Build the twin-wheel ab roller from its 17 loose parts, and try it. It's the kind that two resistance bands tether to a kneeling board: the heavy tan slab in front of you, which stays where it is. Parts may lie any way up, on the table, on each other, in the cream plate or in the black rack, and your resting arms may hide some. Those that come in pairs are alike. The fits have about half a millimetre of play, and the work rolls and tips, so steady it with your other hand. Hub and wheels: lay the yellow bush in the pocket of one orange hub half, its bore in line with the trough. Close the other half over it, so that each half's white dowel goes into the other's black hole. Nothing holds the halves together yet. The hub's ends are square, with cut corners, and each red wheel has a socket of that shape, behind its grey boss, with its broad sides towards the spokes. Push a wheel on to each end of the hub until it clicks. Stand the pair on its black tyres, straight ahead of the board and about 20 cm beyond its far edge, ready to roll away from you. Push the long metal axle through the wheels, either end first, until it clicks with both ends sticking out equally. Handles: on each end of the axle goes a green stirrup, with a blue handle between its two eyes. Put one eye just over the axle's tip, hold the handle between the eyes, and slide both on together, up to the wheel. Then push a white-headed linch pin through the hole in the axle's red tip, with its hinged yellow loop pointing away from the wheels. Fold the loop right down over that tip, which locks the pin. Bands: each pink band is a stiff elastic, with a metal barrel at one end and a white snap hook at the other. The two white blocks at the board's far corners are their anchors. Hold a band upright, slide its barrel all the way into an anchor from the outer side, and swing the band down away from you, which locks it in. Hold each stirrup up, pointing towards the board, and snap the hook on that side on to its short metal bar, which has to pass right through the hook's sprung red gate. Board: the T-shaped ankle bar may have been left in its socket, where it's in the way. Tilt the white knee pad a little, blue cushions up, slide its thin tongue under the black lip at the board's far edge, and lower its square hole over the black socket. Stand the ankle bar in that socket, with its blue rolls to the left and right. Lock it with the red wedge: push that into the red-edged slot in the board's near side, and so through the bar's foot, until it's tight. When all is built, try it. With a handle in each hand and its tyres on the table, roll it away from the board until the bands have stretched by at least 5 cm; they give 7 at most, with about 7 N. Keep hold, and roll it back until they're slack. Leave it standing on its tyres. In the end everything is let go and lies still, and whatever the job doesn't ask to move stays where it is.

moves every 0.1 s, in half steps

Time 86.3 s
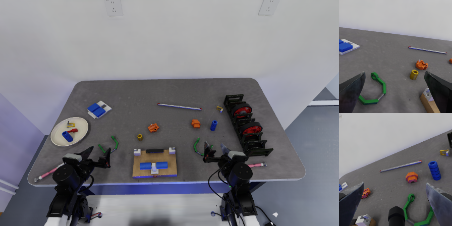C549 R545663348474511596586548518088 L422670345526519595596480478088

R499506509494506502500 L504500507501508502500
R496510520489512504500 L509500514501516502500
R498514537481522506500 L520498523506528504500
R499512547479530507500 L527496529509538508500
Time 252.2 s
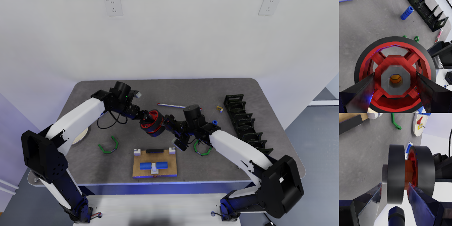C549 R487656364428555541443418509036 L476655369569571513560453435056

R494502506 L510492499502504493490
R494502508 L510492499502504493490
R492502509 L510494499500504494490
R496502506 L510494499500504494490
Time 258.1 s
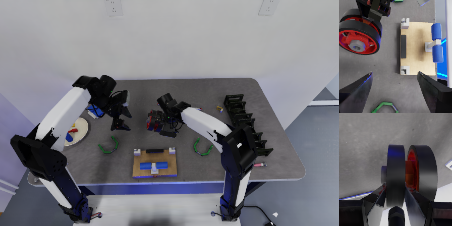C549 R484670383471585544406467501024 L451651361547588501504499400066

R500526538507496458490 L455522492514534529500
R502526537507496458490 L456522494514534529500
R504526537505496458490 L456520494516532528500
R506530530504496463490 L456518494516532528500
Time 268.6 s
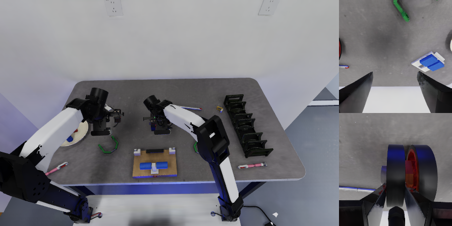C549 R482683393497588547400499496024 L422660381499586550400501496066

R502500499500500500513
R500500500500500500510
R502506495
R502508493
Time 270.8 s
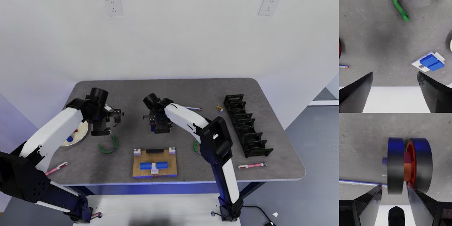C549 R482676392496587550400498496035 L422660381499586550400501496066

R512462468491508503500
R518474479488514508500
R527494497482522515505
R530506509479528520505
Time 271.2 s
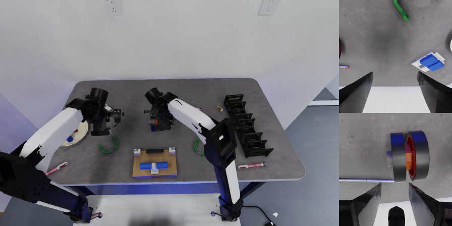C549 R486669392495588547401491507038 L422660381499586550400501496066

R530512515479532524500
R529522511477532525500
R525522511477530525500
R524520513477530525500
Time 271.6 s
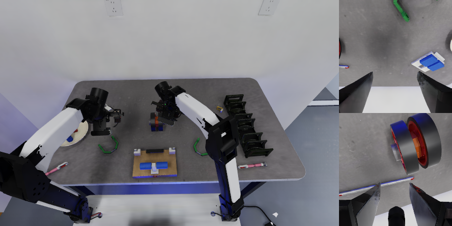C549 R491669396491590542406479526039 L422660381499586550400501496066

R524520513477530525500
R525522512475530526500
R525522512476532527500 L518506504
R523522511476532527500 L539512508
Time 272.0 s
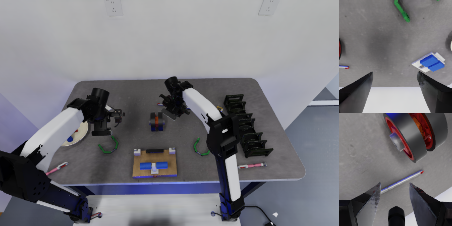C549 R497670402485592536417468547039 L423660381498586550400500496066

R518522509479528524500 L560518513497500499470
R515522506480524522500 L570516518499498498470
R510520503481520519500 L563514518499498498483
R510520505482520521500 L563514518
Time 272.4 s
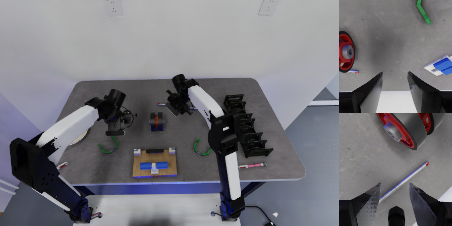C549 R502672407478592532433462564039 L437665384499588548400500497036

R512520504482520521500 L567514517
R513520506482520521500 L567516517
R509518508484520520500 L567516517499496498500
R509520508482522521500 L570516518
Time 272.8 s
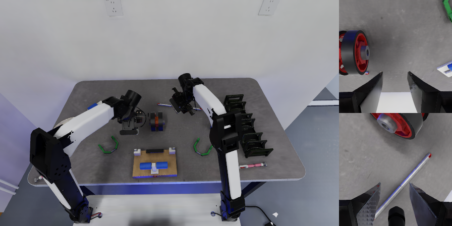C549 R506673410473592530445460573039 L448668386498588548400500497036

R509520508484520520500 L568518515
R511520509482522521500 L566520513497498499500
R510520509482522523500 L567518515
R509522508482520521500 L563518512
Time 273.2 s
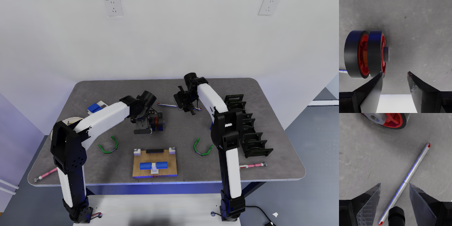C549 R511676414467590528463460584039 L464672389499588547400500496036

R512522511483524525500 L556518510
R515524514480528528500 L550516510497498499500
R519526519479530531500 L528510507
R519528519479532531500 L509506501
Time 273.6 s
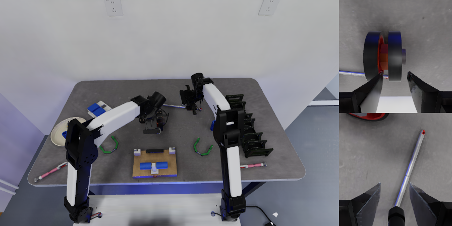C549 R516679419460587528485463592039 L471674391499588547400501496036

R517528518479532531500
R515526520479530531500
R515528520479530532500
R517528519479532532500
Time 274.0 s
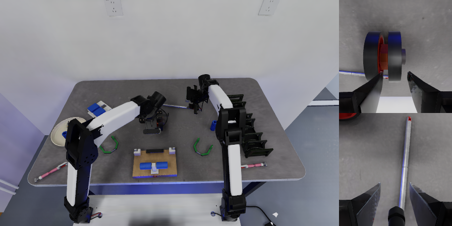C549 R521682424453583530507470595039 L471674391499588547400501495036

R517528519479532532500
R517532519479530531500
R517532519479530532500
R515530520481528530500
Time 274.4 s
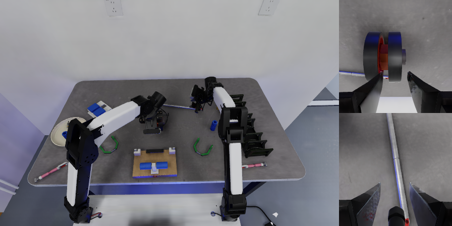C549 R528687430446577534534483593039 L471675391498589547400501495036

R506520511486518522500
R502520506488514519500
R498518507488514519500
R502522506488514519500
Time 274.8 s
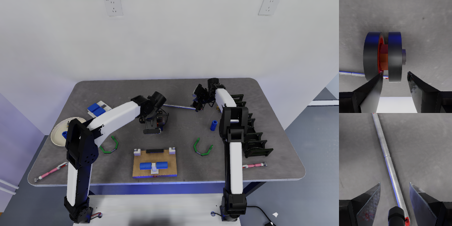C549 R530689433444574537546491589039 L471675391498589546400501495036

R503522503489512517500
R499516503492508513500
R498518501492506513500
R497520499490506514500
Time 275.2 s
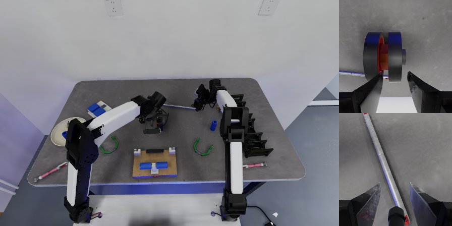C549 R532691435443572539552495585039 L471675391498589546400501495036

R500520500490508514500
R497518499491506511500
R494512496492502509500
R491512492494498508500
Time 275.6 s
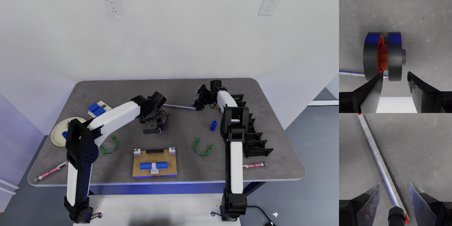C549 R533692436442571540556498583039 L471675391498589546400501495036

R491512492494496506500
R491510492494498506500
R492512490494498506500
R492510490494498506500
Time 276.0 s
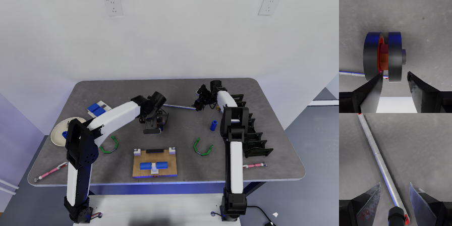C549 R533692436442571540556499583039 L471675391498589546400501495036

R491508492496498506500
R491508492496498506500
R491508492496498506500
R491506492496498506500
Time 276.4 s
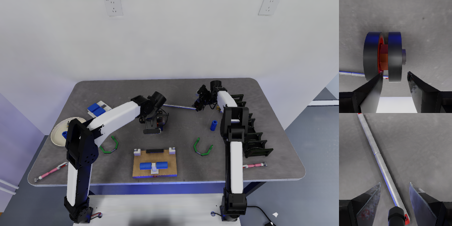C549 R533693436442571540556499583039 L471675391498589546400501495036

R491506492496498506500
R491506492496498506500
R491506492496498506500
R491504492496498506500
R491504492496496506500
R494504494496498506500
R494506494495498504500
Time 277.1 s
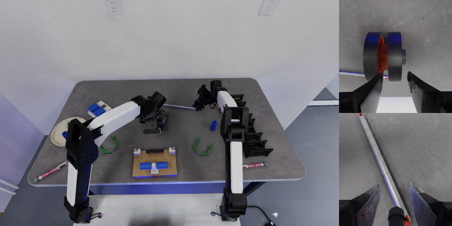C549 R533692436441570539555500583039 L471675391498589546400501495036

R496508493
R496508493
R496510493
R496510493
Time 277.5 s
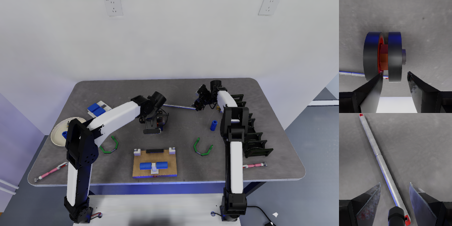C549 R533692435441571539555500583039 L471675391498589546400501495036

R490516497 L500510506
R487520500 L502518512
R482526502 L501526516
R480526503 L501526516
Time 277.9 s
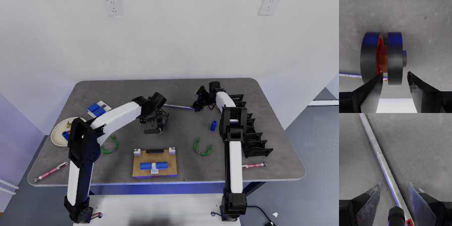C549 R531695436440571538555501584039 L471678393498588547400501494036

R486520503 L500520513
R490520501 L501520510
R492522501 L503518508
R490524501 L502518506
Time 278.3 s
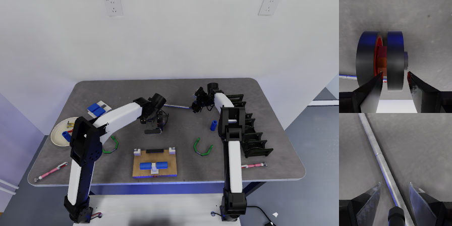C549 R530698436440570538555501584039 L471681395498588547400501494036

R494524500 L501514504
R497524499 L501512504
R497520499 L501510502
R497518499 L501508502
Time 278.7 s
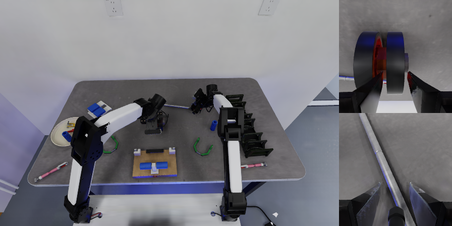C549 R529701437440570538555502584039 L471682396498588547400501494036

R499516498 L502506499
R499512498 L502504499500504500464
R497510499 L502504499500504500464
R499508498 L501502497500504500477
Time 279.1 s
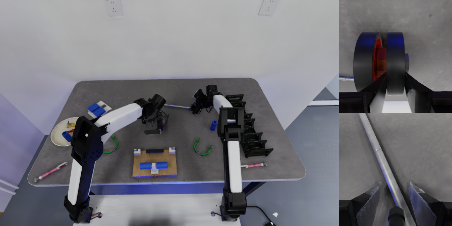C549 R529702437440570538555502584039 L471683396498588547400500495024

R499508498 L501502497500502500477
R497508499 L502502499500502500477
R497506499
R499506498
R499508498
R497508499
R497506499
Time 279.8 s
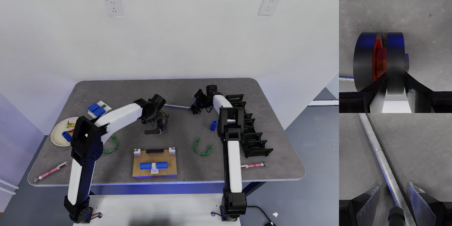C549 R529702437440570538555502584039 L471683396498588547400500496024

R499506498
R499508498
R499508498
R497506499
R499506498
R499508498
R497508499
R499506498
R498506494
R497508492
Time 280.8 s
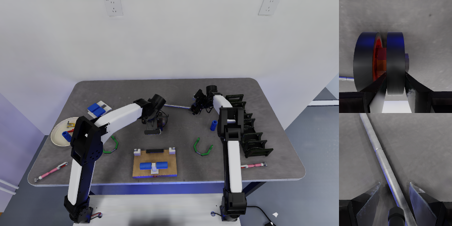C549 R529703436440571537555502584039 L471683396498588547400500496024

R496506489
R494498489
R494494487
R492498484
